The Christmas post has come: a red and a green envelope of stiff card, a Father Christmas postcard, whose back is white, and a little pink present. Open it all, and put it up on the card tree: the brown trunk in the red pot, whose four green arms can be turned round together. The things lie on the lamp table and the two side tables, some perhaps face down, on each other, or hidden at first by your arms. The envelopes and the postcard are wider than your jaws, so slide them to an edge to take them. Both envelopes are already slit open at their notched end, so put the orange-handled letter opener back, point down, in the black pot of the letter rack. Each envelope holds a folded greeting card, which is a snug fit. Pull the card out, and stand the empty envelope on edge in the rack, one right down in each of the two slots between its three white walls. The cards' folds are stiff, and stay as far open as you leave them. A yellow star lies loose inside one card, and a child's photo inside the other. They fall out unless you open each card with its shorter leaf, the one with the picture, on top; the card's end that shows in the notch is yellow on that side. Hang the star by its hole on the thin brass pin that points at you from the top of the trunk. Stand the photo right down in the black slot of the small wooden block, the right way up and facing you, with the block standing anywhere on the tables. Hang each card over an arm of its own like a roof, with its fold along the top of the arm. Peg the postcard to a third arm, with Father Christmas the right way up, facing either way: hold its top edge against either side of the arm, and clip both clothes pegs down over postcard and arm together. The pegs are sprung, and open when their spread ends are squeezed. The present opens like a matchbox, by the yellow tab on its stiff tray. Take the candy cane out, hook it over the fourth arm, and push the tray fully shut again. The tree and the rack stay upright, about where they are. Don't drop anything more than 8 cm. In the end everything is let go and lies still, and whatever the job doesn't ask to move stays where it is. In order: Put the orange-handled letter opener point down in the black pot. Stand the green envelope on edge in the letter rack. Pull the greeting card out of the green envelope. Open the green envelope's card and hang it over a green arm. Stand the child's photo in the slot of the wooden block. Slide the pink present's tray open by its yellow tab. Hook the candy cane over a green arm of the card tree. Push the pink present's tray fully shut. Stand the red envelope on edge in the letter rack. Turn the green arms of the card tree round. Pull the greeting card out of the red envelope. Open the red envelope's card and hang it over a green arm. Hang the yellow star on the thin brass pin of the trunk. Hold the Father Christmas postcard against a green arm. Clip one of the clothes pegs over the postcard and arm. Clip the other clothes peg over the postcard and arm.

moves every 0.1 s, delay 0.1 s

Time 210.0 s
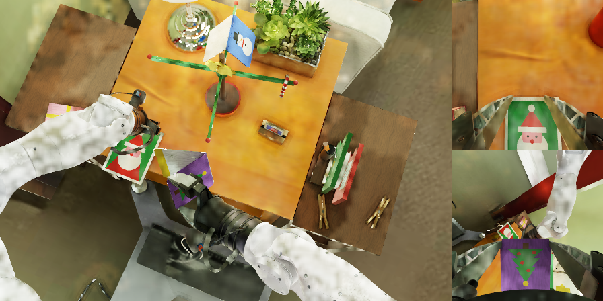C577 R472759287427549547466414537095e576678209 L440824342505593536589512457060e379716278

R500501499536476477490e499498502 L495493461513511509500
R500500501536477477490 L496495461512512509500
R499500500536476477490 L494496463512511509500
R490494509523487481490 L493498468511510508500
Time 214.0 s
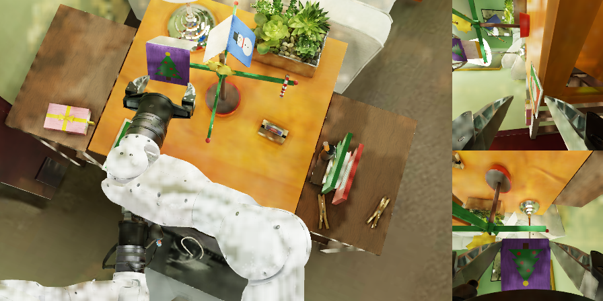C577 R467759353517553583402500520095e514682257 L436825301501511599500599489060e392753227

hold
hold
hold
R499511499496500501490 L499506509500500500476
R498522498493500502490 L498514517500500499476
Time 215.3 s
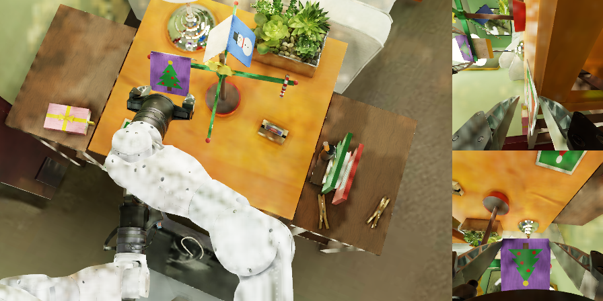C577 R465780354514570570402500520095e510696257 L436830313501510599500599490037e397755229

R498513500497500501490 Le501501492
R499510500e499513498 Le501501491
R499507501e501513498 L496502499
R499508499
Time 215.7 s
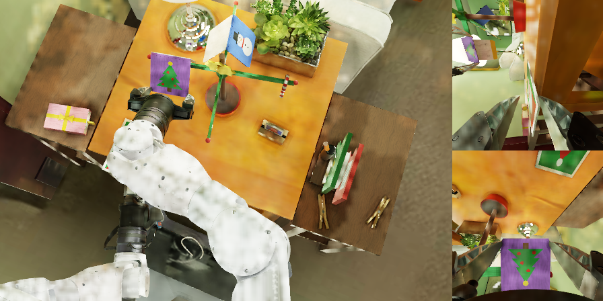C577 R465785354514571569402500520095e509699256 L436830313501510599500599490037e397755228

R500506500
R499506500
R499507500
R499505500
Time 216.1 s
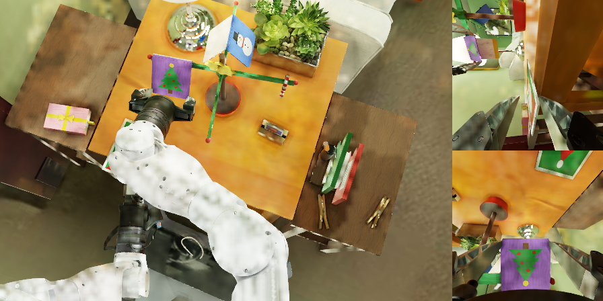C577 R465787354514572568402499520095e509701256 L436830313501510599500599490037e397755227

R499502500e501507498 L500500500500500499464e501500494
Re501506499 L500500500500500499464e501500494
R499501498 L497501499499499500478
hold
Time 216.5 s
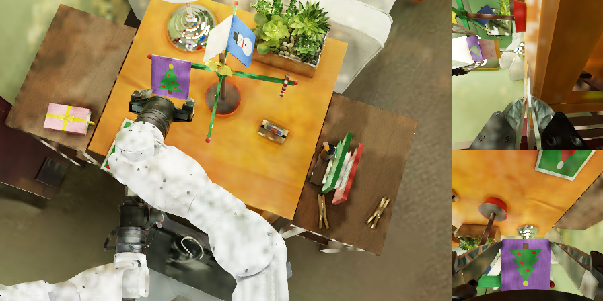C577 R465787354514571569402499520095e509703255 L436829313501509600501600491004e398755226

L499503499
L499503499
L499503499
L499503499
L499503499
L499503499
L499503499
L499503499
L499503499
L499503499
L499502500
L499502500
L499502500
L499502500
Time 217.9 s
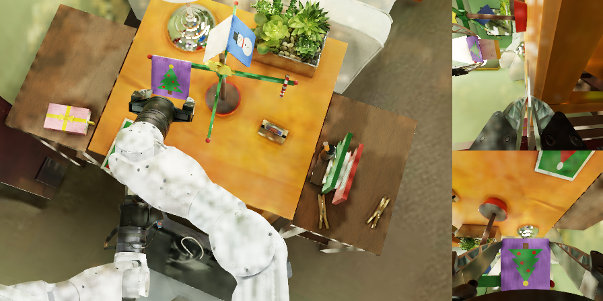C577 R465787354514571569402499520095e509703255 L436830313501510600501600490004e397755226

L499502500
L499502500
L499502500
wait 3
R500500500499500500515 L499501500
R500500500499500500515 L499500500
R498490491500500500513 L497500500500506500497
R497480481 L496500501500512500497
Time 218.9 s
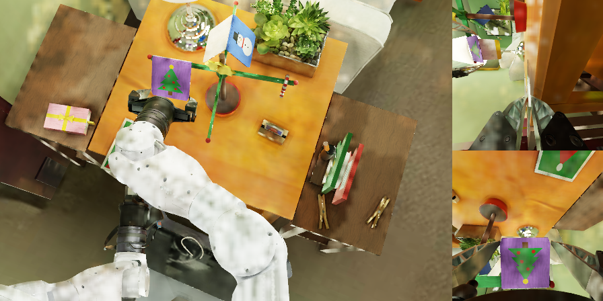C577 R465786353514572568402500521108e511703255 L436829314504510599501600490004e395754227

R496496475504503502460 L495500501500516501497
R499516475508507505460e509522494 L497500500500517500497
R499523479505505503460e505525494 L499501499500512500497
R504524478504505505479 L500501499500511500497
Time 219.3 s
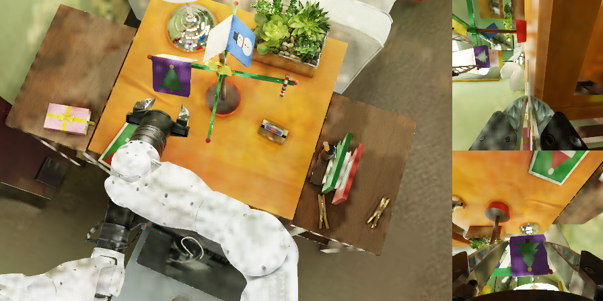C577 R464788344516567573404494527063e515706254 L433830314523510597498600491004e386750231

R509523479507507506491 L501500500499513500497e487493504
R511528475506507506500 L497500501500512501497e487493504
R513524475506507507500 L496501500500511500497
R517522473506507508500 L498501500500513500497
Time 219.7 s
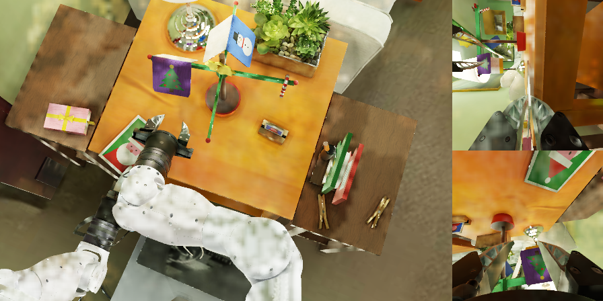C577 R469795336518559579410478537055e519714251 L432830315541510591497599490004e381747234

R518522473506507507500 L498500500500513500497
R520519473505506507500 L499499499500512500497
R522516473504506508500 L500500499501512500497
R527515473504506509500e529522480 L500500499501513501497
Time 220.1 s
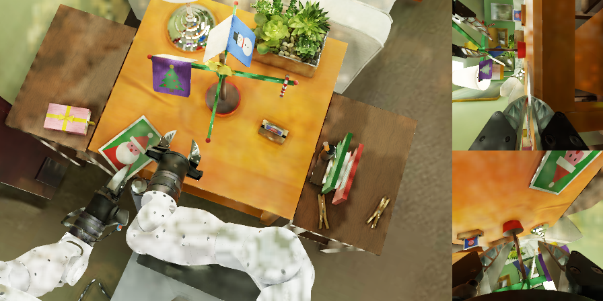C577 R477801327519555582416466542055e525720247 L431830315553510584496600491004e379745237

R516511481503503505500e522521481 L500500499500509501497
R519511480501505506500 L501500498500508500497
R521507479503505509500 L501500498500510500497
R528510475503505510500e533519469 L500501498500511500497
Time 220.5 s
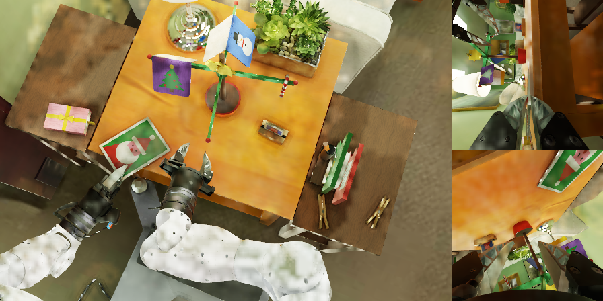C577 R485804319519552583423455545055e534726239 L430829316563510577494599492004e379745240

R520509481501503506500e525520470 L501501498500508500497
R521509480500505507500 L503502498500504500497
R524504480502505509500 L505502497
R530507476502505510500e530514458 L505502496
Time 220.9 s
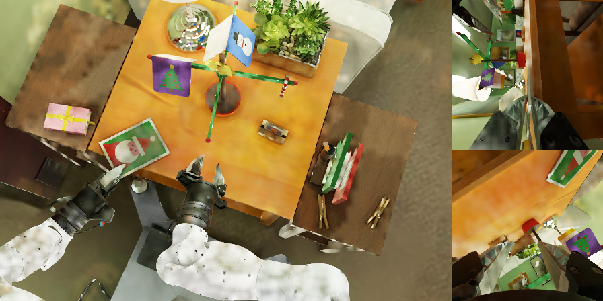C577 R495806311517551584432444548055e546732227 L429830316567510573494600492004e381745242

R521506483501503506500e521515462 L505502496
R523507481500504507500 L505502496500501500529
R525503481501505509500 L505501496500501500529
R533506477500506510500 L503497499501501499520
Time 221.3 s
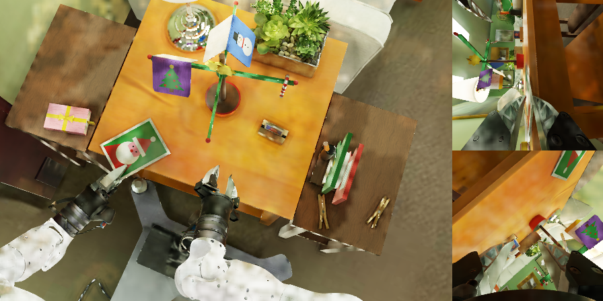C577 R505808303516552584442436551055e554735212 L430832315568512573493599491030e381746242

R521504484500503507500e514508458 L502495501
R523504484500503506500e512508454 L502495501502496499500e496500490
R528506481500505509500 L503495501502491499500e494500485
R535506478500506510500 L502495501501488498500
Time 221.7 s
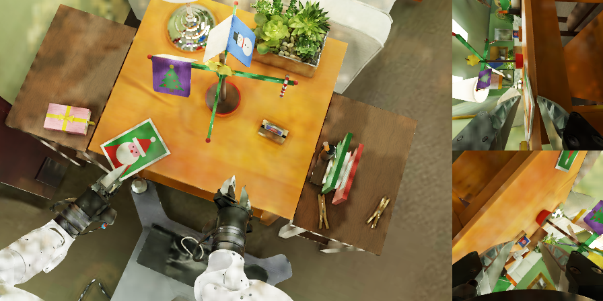C577 R513809298515553584451430553055e560735199 L429832315563512577492599491031e381746240

R523503485500504507500 L503494501501492498500
R522504485499503507500e506497464 L503494501502492498500
R525505483499504509500e507494459 L502494502502490499500
R536507478498506510500 L504495500501489499500
